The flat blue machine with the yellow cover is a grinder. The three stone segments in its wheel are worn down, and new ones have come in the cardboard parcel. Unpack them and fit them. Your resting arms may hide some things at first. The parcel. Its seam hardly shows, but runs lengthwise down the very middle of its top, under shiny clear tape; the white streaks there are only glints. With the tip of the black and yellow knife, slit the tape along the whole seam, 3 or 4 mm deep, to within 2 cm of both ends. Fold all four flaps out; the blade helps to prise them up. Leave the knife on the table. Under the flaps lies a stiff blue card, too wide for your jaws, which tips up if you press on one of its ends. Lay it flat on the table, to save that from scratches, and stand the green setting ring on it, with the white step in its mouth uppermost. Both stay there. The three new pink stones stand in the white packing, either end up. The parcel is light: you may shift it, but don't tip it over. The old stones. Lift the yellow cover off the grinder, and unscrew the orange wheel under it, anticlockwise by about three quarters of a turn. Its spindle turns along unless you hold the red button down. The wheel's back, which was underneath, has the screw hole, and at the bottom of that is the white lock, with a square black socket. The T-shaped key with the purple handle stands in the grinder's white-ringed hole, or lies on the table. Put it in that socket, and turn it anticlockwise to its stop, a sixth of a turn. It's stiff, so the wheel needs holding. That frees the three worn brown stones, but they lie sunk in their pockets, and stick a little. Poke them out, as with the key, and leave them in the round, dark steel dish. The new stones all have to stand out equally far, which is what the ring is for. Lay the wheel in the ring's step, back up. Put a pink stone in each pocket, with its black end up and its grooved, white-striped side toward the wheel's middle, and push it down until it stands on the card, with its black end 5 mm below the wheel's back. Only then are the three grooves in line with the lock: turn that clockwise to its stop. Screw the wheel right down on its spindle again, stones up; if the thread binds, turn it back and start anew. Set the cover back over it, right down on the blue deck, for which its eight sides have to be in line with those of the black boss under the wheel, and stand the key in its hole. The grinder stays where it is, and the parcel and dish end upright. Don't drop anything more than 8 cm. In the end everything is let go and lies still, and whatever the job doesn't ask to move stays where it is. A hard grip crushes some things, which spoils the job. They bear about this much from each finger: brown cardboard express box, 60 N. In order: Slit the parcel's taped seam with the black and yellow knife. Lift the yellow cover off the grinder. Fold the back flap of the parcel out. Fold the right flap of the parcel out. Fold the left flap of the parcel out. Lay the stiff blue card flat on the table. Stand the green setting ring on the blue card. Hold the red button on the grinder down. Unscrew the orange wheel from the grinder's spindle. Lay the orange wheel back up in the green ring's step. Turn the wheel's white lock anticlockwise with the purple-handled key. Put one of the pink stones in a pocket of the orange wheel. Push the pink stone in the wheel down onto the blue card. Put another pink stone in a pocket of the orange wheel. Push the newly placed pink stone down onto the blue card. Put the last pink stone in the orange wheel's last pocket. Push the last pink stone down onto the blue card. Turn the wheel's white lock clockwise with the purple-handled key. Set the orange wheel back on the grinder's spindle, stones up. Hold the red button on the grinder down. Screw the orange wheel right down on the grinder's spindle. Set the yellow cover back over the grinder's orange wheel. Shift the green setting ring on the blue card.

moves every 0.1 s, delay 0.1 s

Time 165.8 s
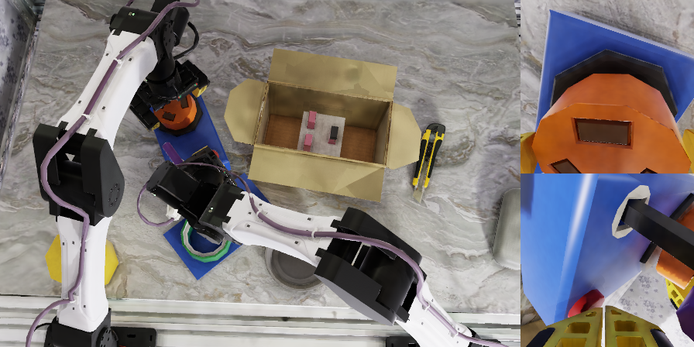C570 R473718342491560579448429548000 L456716363501600500579499561091

R501505498 L499498501502575502500
R502505498 L499498502502576502500
R502505498 L500498502502576502500
R501505498 L500498502502576502500
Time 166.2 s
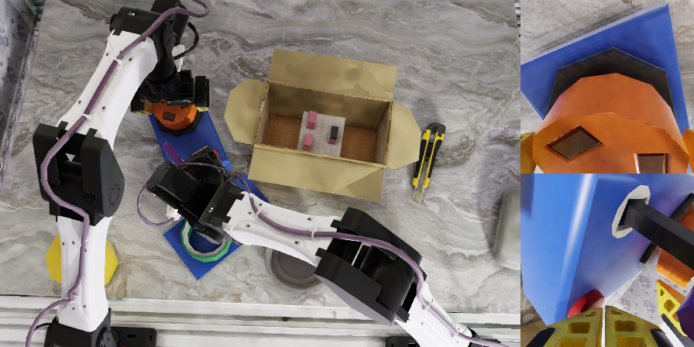C570 R473718342491560579448429548000 L455716363501600499600499497091

R501505498 L500499503502576502500
R501505498 L500499503502576502500
R502504498 L500499503502556502500
R502505498 L500500503502536501500
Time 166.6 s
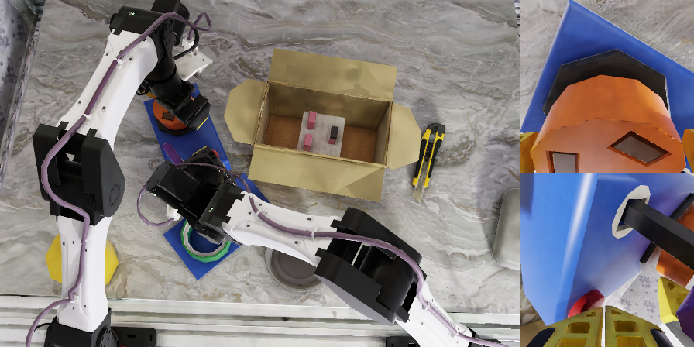C570 R473718342491560579448429548000 L455715363501600499576499435091

R501505498 L500500502502520501500
R501505498 L499500503502512501500
R502505498 L499500503502507501500
R502505498 L499500503502505501500
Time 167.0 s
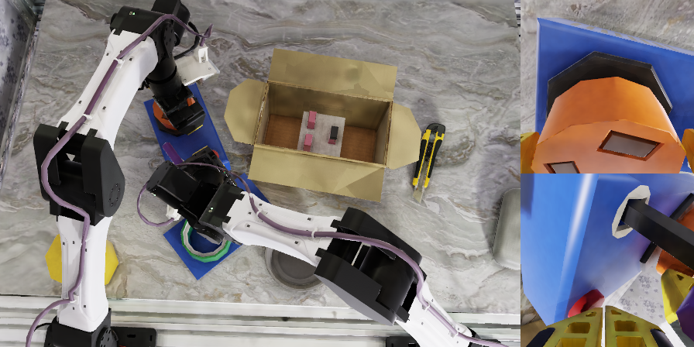C570 R473718342491560579448429548000 L455715363501600500561499421092

R501505498 L499500502502503501500
R501505498 L500500502
R502505498 L500500502
R502505498 L500499503
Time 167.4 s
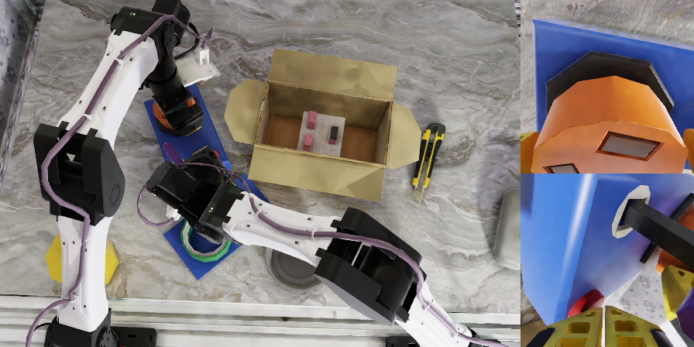C570 R473718342491560579448429548000 L455716363500600500558500419092

R502505498 L500498503
R501505498 L500497502
R501505498 L500497501
R501505498 L500497500
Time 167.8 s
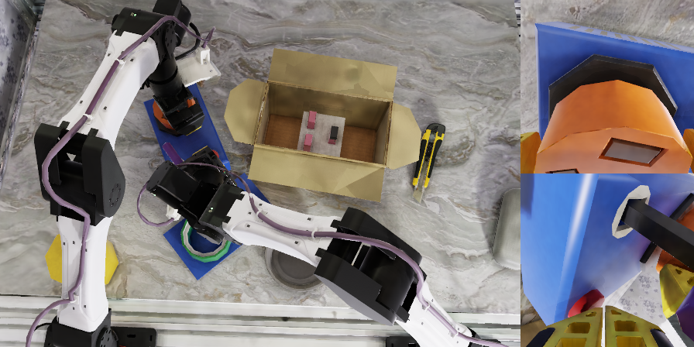C570 R473718342491560579448429548000 L455716364500600501558501418092

R502505498 L500497500
R502505498 L500497500500499500460
R501505498 L500497500500499500460
R501505498 L500497500500500500460
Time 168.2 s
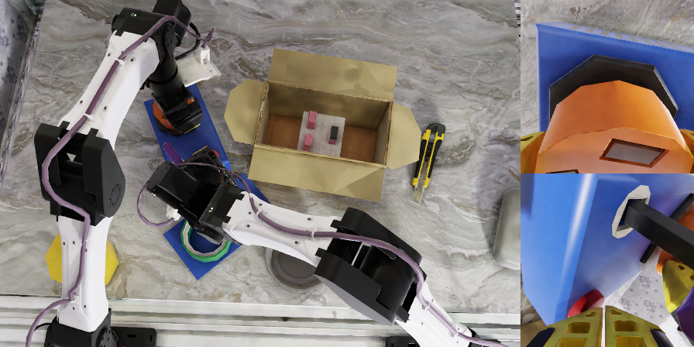C570 R473718342491560579448429548000 L455716364500600501558501418080

R501505497 L500497500500500500460
R501505498 L500497500500500500460
R502505498 L500497500
R502505498 L500497500
R501505498 L500496500
R501505498 L500495500
R502505498 L500495500500482499490
R502505498 L500495500500464499490
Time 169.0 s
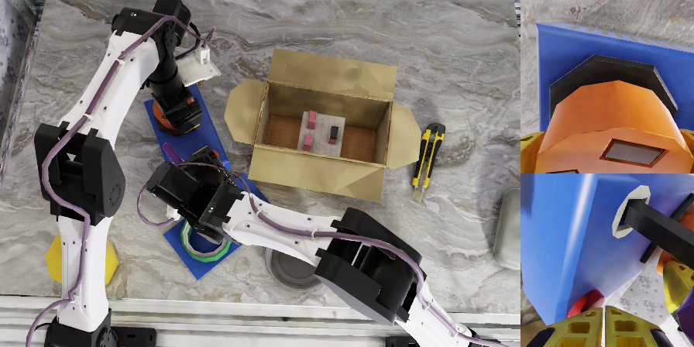C570 R473718342491560579448429548000 L455716364499600501559501419080

R501505498 L500495500500449498490
R501505498 L500496500500441498490
R501504498 L500496500500437498490
R502505498 L500496500500435498490
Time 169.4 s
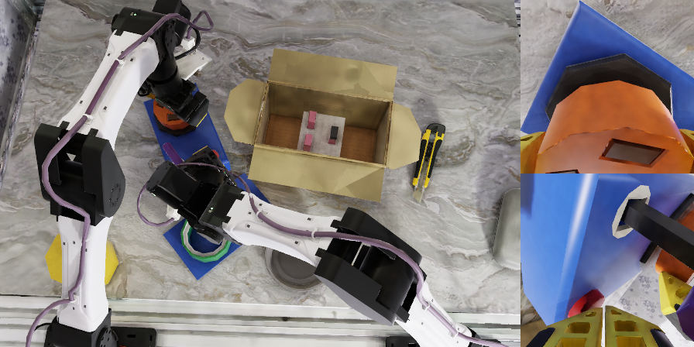C570 R473718342491560579448429548000 L455716364499600501587501451080

R501505498 L500496500500434498490
R501505498 L500497500500433498490
R501504498 L500496500500451498490
R502505498 L500495500500469499490
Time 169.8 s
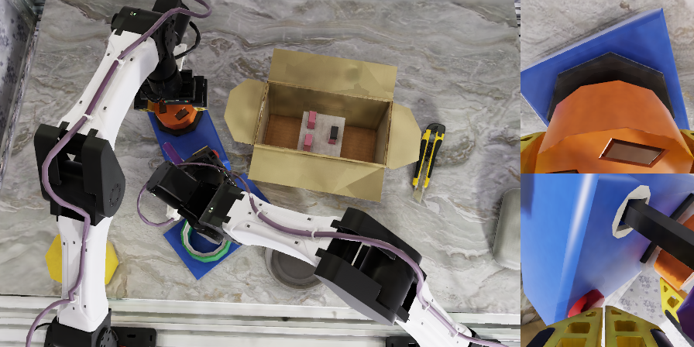C570 R473718342491560579448429548000 L455715364500600501600500510080

R502505498 L500495499499466499490
R501505498 L500496500500455498490
R501505498 L500499499499444498490
R501505498 L499502498499439498490
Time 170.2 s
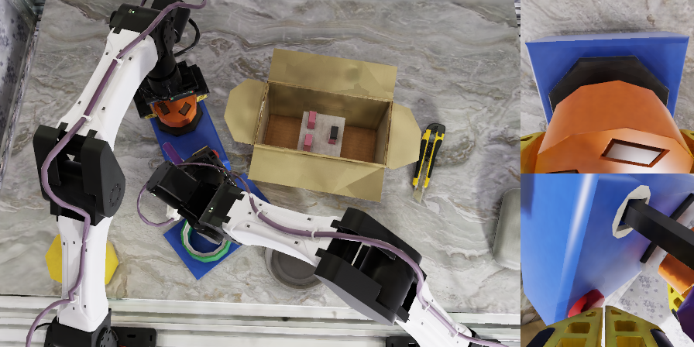C570 R473718342491560579448429548000 L456714364500600501589500545080

R501505498 L499502498499436498490
R501505498 L499502498499434498490
R501505498 L499502498499433498490
R501505498 L499502498499433498490
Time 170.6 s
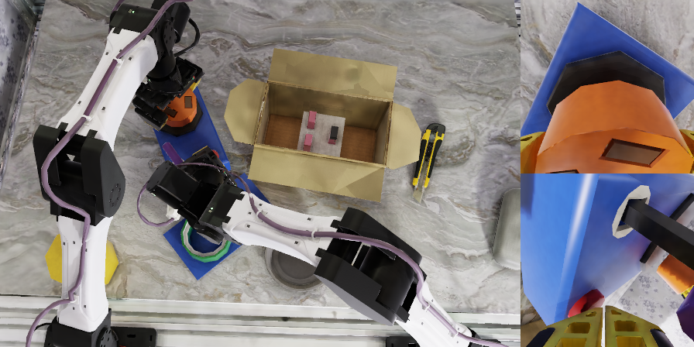C570 R473718342491560579448429548000 L456714364500600501549499587080

R501505498 L499502498499451498490
R502505498 L499502498499469499490
R502505498 L499501498499484499490
R501505498 L499502498499491499490
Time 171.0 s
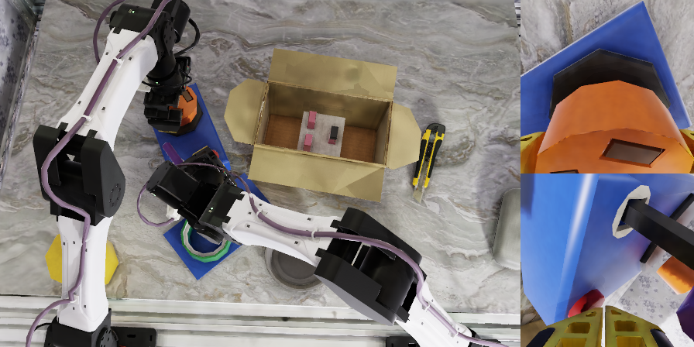C570 R473718342491560579448429548000 L456714364500600501507499600080

R501505498 L499498498499495499490
R501504498 L499493498499497499490
R501505498 L499490498
R501505498 L499487498
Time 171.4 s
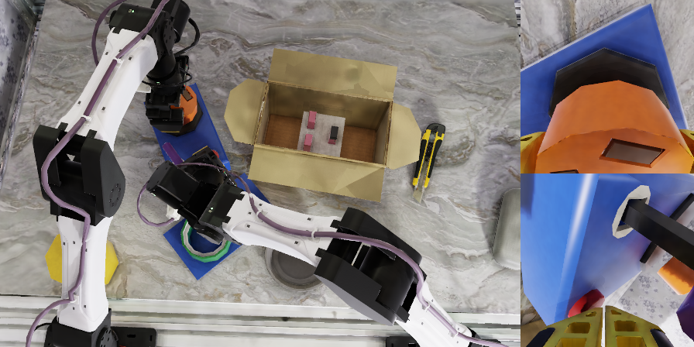C570 R473718342491560579448429548000 L456713364500600502502498600080

R502505498 L499492496
R502505498 L498497495497500500490
R501505498 L498502494496500500490
R501505498 L498502496497500500490
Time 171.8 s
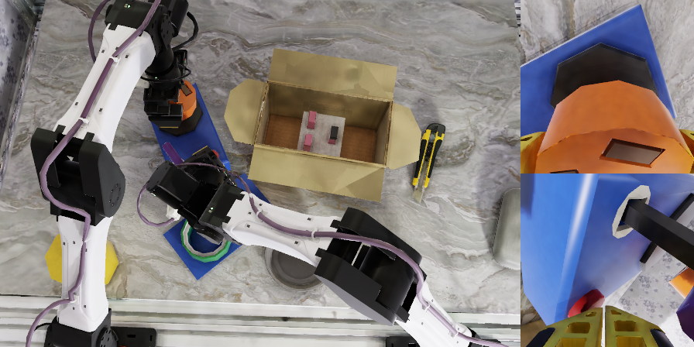C570 R473718342491560579448429548000 L456710365501600503501497600080

R501504498 L499503497
R502505498 L499504497
R501505498 L499503498
R501505498 L499503498
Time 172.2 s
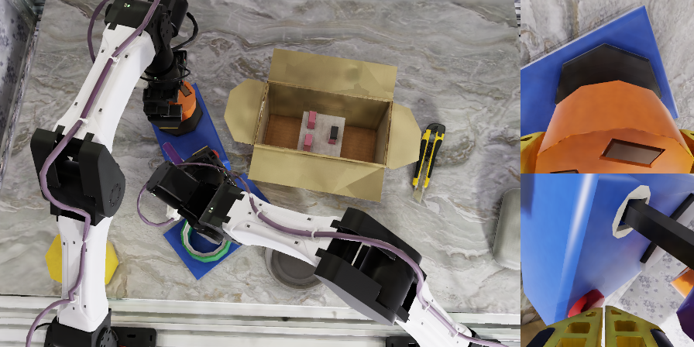C570 R473718342491560579448429548000 L456709364500600502501498600080

R501505498 L499503499
R501505498 L500505499
R501505498 L500505500
R501505498 L500504500
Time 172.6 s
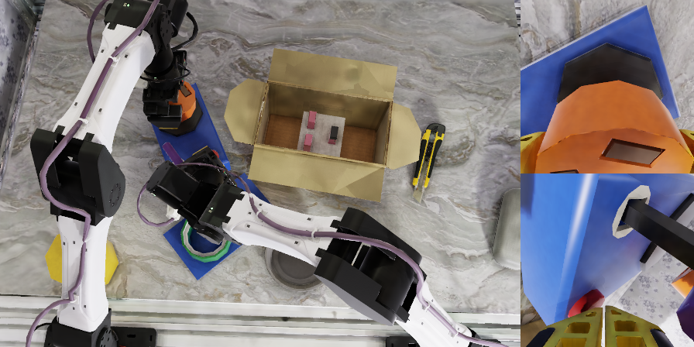C570 R473718342491560579448429548000 L456709364501600502501498600080

R501505498 L500503500
R501505498
R501505498
R502505498
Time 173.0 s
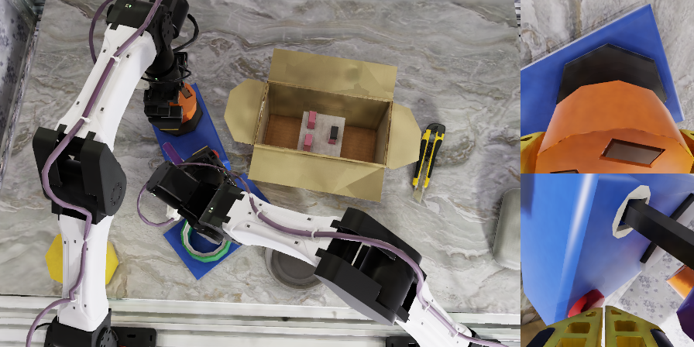C570 R473718342491560579448429548000 L456710364501600500501500600080

R503500497498499497500 L500484501506500499490
R505495496497499496500 L500469501512500497490
R506491495497499495500 L500459501516500497490
R506483496497499496500 L501458504516500496490
R505475497498499497500 L502462509515500497490
R507464489493502502514 L492473504518502498490
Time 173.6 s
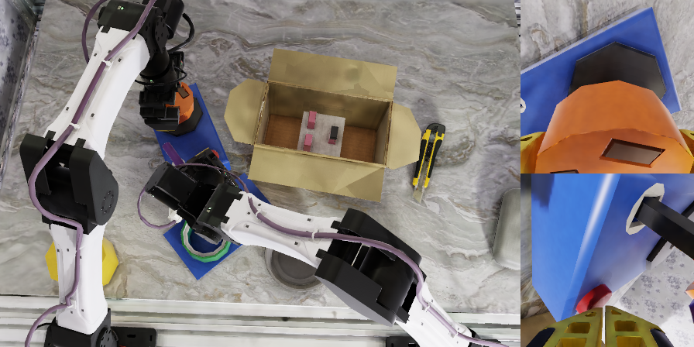C570 R475719340494562578445433550000 L456705362502600505501495600080

R508454481488506506509 L483480496522504500490
R505451481488506510507 L482478495523505500490
R497435483489509518507 L477466500530507501490
R490422486491512525508 L473464504534508502490
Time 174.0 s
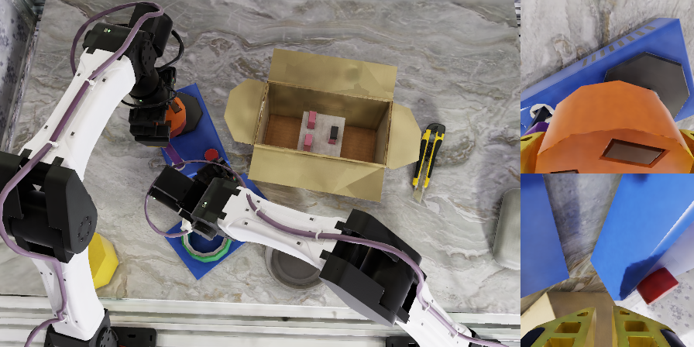C570 R483721333508575566440451563011 L452705354503599511504489599080

R483422493496510526505 L478472507528506503490
R481430499501507525500 L485476513522504504490
R481439503504505522500 L493479523519503503490
R481436502502507524508 L487483507519504504490
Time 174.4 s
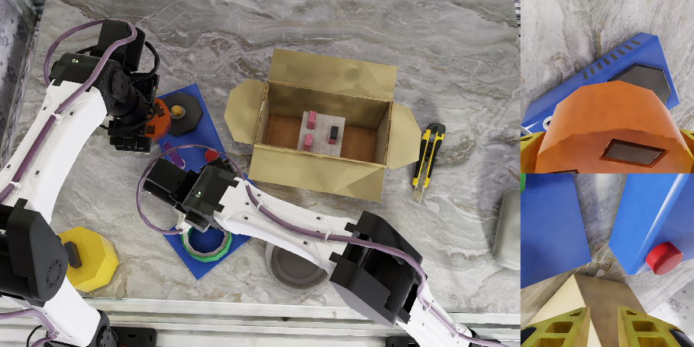C570 R485716328511582555448457574017 L447701351505597526509474596080

R478428501500510528508 L478481489520505506490
R476431504502509528500 L479478490519504506490
R478437503502508526500 L481471499520503505490
R481441503499511526507 L482471501523504506490
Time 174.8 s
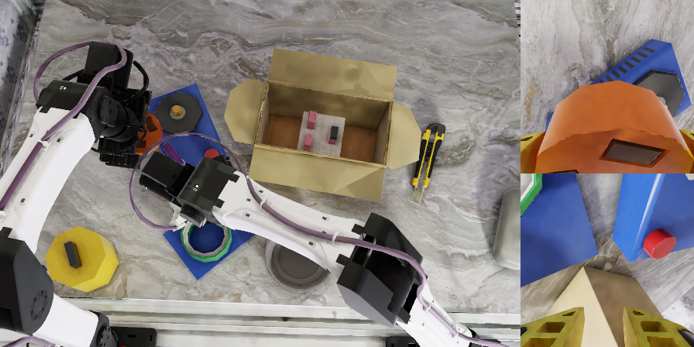C570 R485711325511586550456459580024 L443701344504595531513469594080

R482438504496514529507 L478476488524505508490
R480441508499512528500 L480478489521504507490
R482450510497514528507 L483470493524505508490
R482455510495516528507 L486468498527505508490
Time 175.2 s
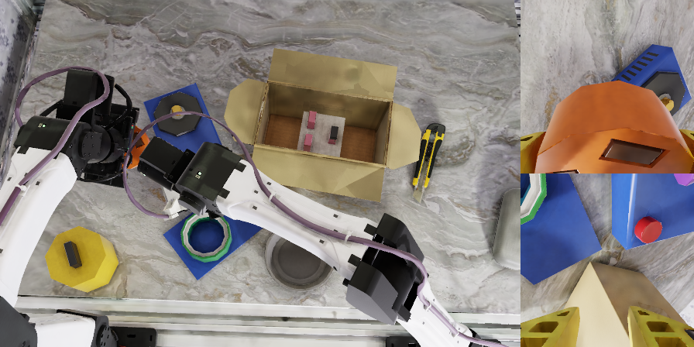C570 R485704324507591542470462588032 L438698336503592540519461590080

R477453514494518532510 L488470493529506510490
R476453518494520534507 L490466493530505511490
R478455519493520534510 L493464499532505511490
R478456520493520534507 L496464503533505511490
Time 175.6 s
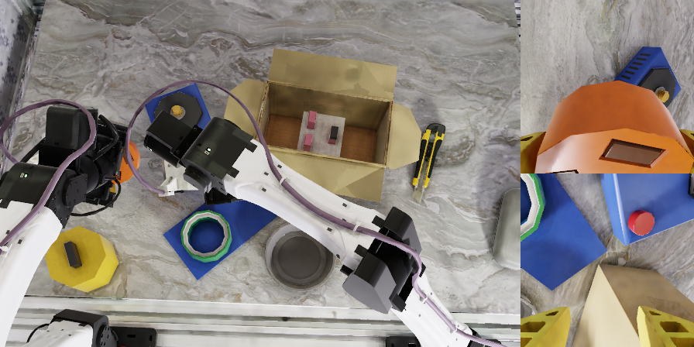C570 R485700325501595531492469595045 L435695328501585553526448582080

R478456521494519534509 L499466505533506512490
R477455522495519535506 L500466506533506512490
R479453522495518535509 L499467509534505512490
R480451524495518535507 L499467510535505512490
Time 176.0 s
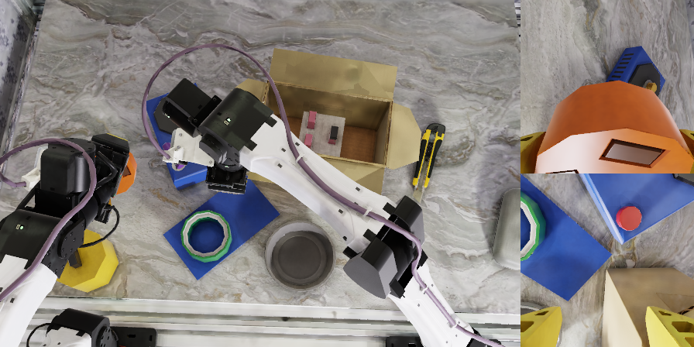C570 R487699328491598519516483597056 L436693323499574567537437569080

R483447527496519534510 L499470510535505512490
R486444529497520534507 L499470511535505512490
R489444528497520533510 L502469512535505511490
R490444525496519532507 L504468513536505511490
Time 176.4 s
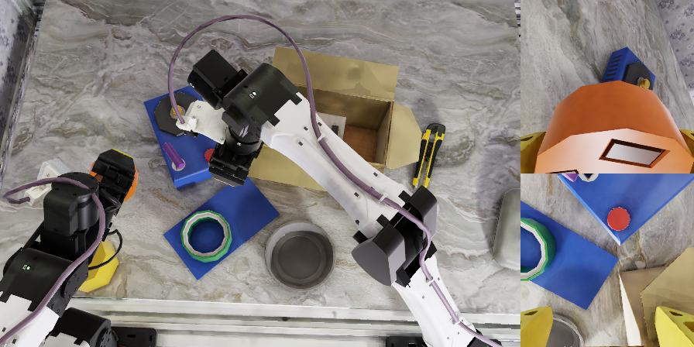C570 R488697331478597508537501593069 L436695320499561579550432553080

R495441524496519530511 L510463514537504510490
R502439526496521528507 L514459514538503509490
R506436524495521527511 L520451515539502507490
R508435520495521525508 L523446515540500505490
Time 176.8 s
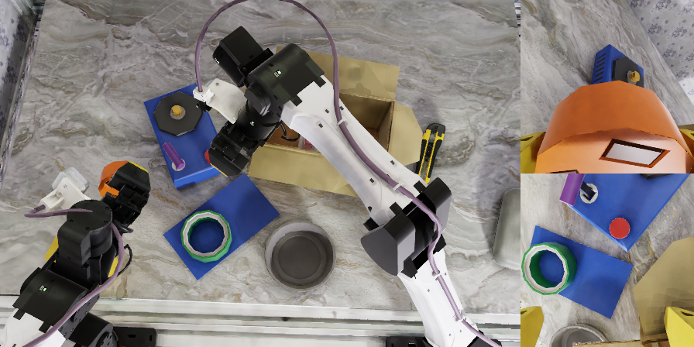C570 R488693333462593498552523582082 L441697320502547588563431535080

R509434515495520524509 L527441515540498502490
R510433511495520523505 L531437515539496500490
R503435509500514521500 L519444512532494496490
R496430504502512523500 L519444510530493495490
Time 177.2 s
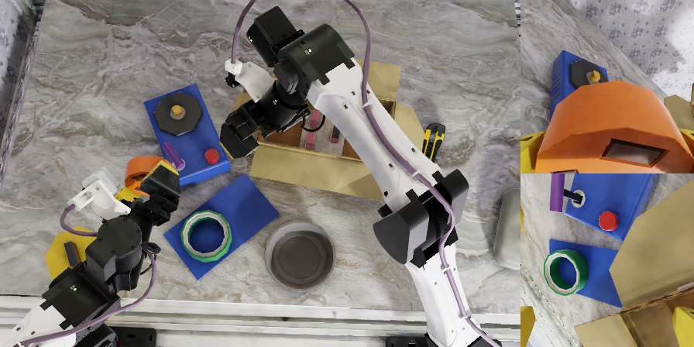C570 R495691336455589491567540562092 L453693323508528596573433514080

R492427502502511525500 L520444508528493494490
R490428503506509524500 L515449505525493493490
R492431506510507522500 L508452503521494491490
R493432505508508522500 L510446505522493490490
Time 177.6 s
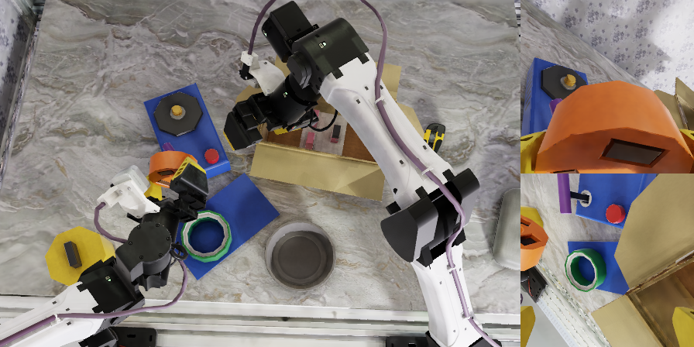C570 R496688334449585486572551548092 L462692324507519598579439506080

R493431504506510523500 L523443506523495491490
R492433506507509523500 L525448505521496492490
R493432504506510523500 L526447505520496492490
R492432503506510523500 L520444504521495491490
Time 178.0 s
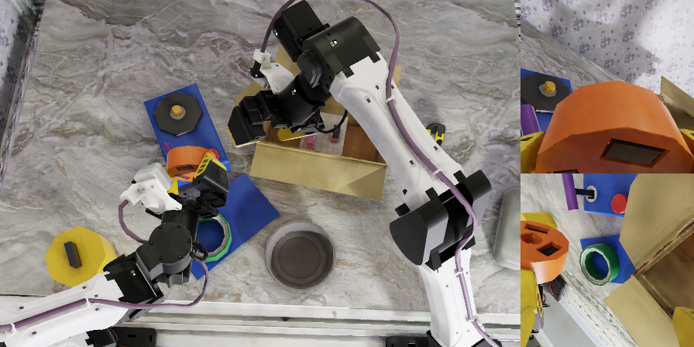C570 R498685332445581482574558534092 L470689326507512599583444501080

R492433501506510523500 L522446505520496491490
R490434504509509523500 L519455503517497493490
R489435507511508522500 L513460501514496494490
R488437510514506522500 L510463500512496494490
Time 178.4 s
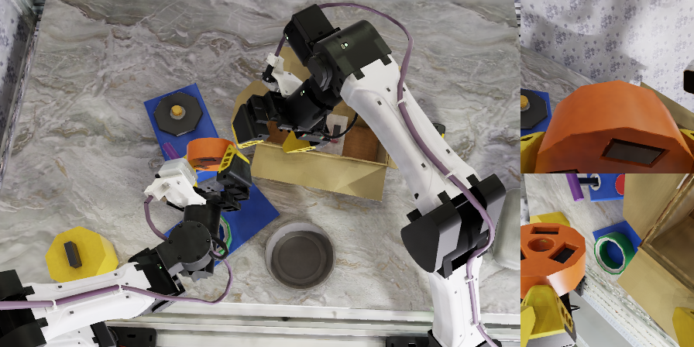C570 R499683328441577478576563516092 L479684328507504600586449496080

R488439510515505521500 L508466500511497493490
R488441509516503520500 L507468500510498492490
R488440510517503520500 L505470499510498492490
R489440511518503521500 L505471498509498492490
